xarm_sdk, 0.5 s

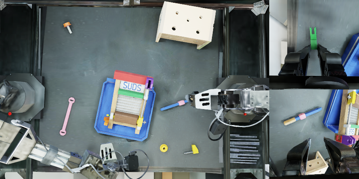R 5 -224 158, 1 38 -92, -8 92 38, 32. L -249 98 37, -4 11 -99, 99 13 -2, 13. Camera -4 -1 859, 5 -2 -100, 1 -100 2
right.set_servo_cartesian([5.1, -224.4, 157.8, 157.5, 2.2, -176.1])
right.set_gripper_position(455)
left.set_servo_cartesian([-248.7, 98.2, 36.6, -178.6, -6.8, 97.5])
left.set_gripper_position(187)

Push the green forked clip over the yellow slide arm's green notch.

right.set_servo_cartesian([5.1, -224.4, 157.8, 157.5, 2.1, -176.1])
right.set_gripper_position(443)
left.set_servo_cartesian([-277.9, 57.5, 133.0, -164.9, 11.1, 91.6])
left.set_gripper_position(0)
